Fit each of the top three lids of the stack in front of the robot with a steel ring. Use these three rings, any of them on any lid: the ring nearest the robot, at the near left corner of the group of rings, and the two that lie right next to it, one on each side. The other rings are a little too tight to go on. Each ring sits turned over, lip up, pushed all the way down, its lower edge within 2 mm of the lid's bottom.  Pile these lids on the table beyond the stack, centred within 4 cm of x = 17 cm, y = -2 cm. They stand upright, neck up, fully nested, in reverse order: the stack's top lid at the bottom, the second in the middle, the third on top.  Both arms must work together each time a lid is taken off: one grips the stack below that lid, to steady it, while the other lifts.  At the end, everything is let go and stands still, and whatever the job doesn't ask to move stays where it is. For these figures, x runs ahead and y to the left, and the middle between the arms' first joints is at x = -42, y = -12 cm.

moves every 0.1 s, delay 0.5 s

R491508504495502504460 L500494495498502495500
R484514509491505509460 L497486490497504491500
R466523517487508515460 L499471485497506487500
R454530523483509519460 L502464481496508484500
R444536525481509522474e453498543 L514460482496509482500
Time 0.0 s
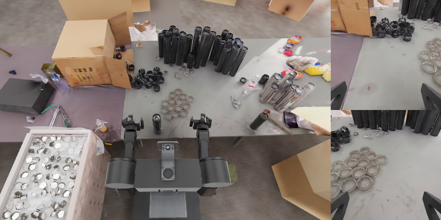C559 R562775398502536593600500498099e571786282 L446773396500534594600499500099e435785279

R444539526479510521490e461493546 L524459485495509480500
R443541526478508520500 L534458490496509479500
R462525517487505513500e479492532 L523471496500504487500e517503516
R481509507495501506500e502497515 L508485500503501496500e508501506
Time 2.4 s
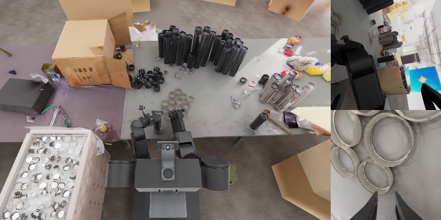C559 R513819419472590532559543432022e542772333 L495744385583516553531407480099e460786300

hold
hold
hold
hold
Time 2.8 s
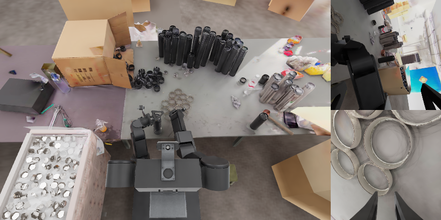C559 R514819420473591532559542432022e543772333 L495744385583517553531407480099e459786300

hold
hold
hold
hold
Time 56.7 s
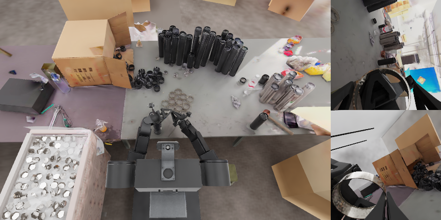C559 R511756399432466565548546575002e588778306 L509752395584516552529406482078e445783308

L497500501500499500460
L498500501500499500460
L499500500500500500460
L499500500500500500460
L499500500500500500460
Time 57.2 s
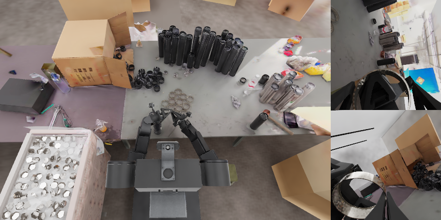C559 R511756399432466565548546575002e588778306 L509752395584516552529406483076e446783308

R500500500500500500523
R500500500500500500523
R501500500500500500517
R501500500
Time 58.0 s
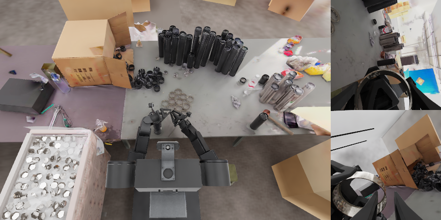C559 R511756399432465565548546575022e588778306 L509752396584516552529406483066e446783308

R511506490
R517511476499499493500 L493498502504500502490e484497504
R523515464498498485500 L486497505507500505490e476495506
R517510462498496476540 L478503505515499514490
R505500467499495471540 L479504503522499518490
R493488470501493471540 L482511498523499521490
R487487471501492471529 L481515497524499522490
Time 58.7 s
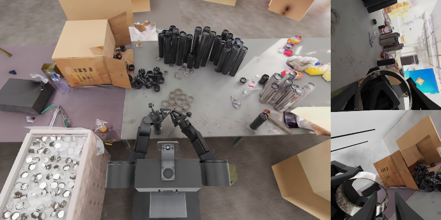C559 R511756398431465564547545576023e589778305 L509752396584515552528405483066e444783308

R484489478502492472518 L482519493523500521490
R484489484502492474506 L482522494523499522490
R485495491501494480500 L483524494523499522490
R487499496502496485500e493498521 L484524494522500521490
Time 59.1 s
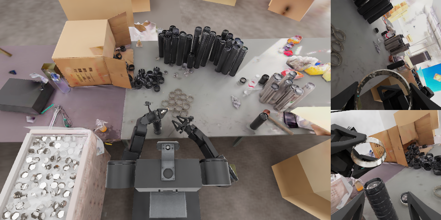C559 R516762386421497562558530576063e602773298 L501750397580515558544420460066e433781308

R492502498501498492500 L485526494520500520490
R494498497 L487527494519499519490
R497498497 L492526494513500513490
R498499497 L496526494506501508490
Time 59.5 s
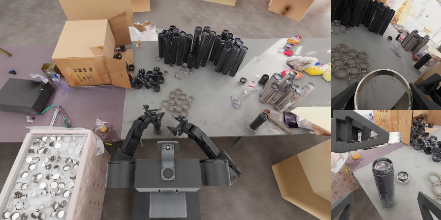C559 R510761380421530554558507581085e605769305 L494753396574515566565458436066e419777305

R498499497 L497519498502500506490
R498499497 L499512498
R498499498 L500507498e502502496
R499500498 L500507498e502502496
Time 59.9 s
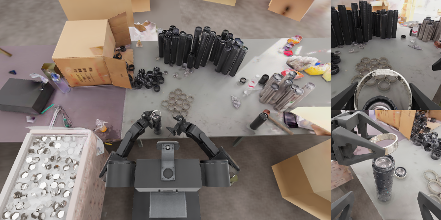C559 R509762380424538553557500582085e604768309 L488760395569511572572499431066e410774301

L499506498
L498505500
hold
hold
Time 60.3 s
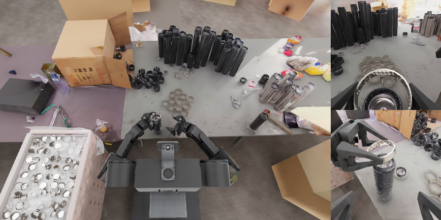C559 R509762379424538553557500582085e604768309 L487764394569512572572506430066e408773299

hold
hold
hold
hold
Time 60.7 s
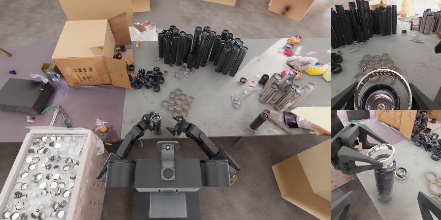C559 R508762379424538552557500582085e604768309 L487765394569513571571506430066e408773299

L500501502
L500502503
L500504503503500499490
L501504502506500497490
L501507501505500496490
L503509501504500496490
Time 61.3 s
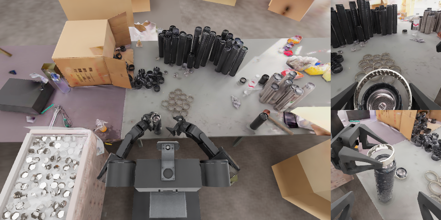C559 R508762379424538552557500582085e604768309 L487766394569513571571506430066e408773298

L504507501504500497490
L504506501504500497490
L504506500
L505506501
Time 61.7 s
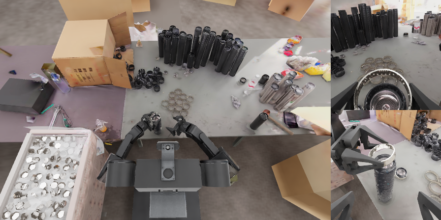C559 R508762379424538552557500582085e604768309 L486767395569507572572509431066e408773298

L505502500
L504500499
L504499499
L504499499
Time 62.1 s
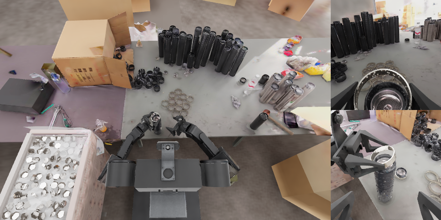C559 R508762379424538553557500582085e604768309 L486769396568500573573511432066e410774297

L504499499
L504499499
L503499499
L502499500
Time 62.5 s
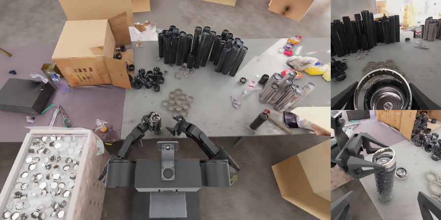C559 R508762379424538553557500582085e604768309 L486770396568500573573511432066e410775297

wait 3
L501500500
L502500500
L502501500
L501502501
L500503501
L499504501
L500505501
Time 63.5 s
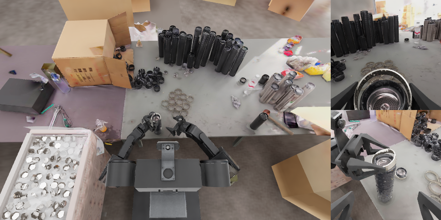C559 R508762379424538553557500582085e604768309 L487770396568500573572510432066e411775297

L500506501
L500507501498500501490
L500509501497500502490
L499508501497500501490
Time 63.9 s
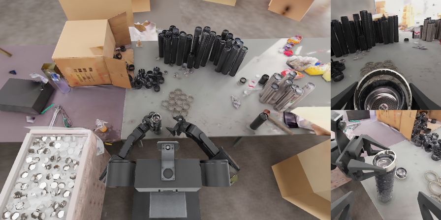C559 R508762379424538553557500582085e604768309 L488771396569500573572510432066e411775297

L499507500
L499507501
L499507501
L499507501
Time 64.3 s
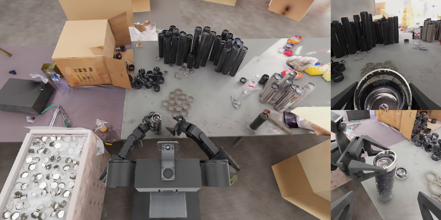C559 R508762379424538553557500582085e604768309 L488771396569499573572511432066e411775297

L499506501
L499506500
L499506500
L499506500
L499506500
L499506500
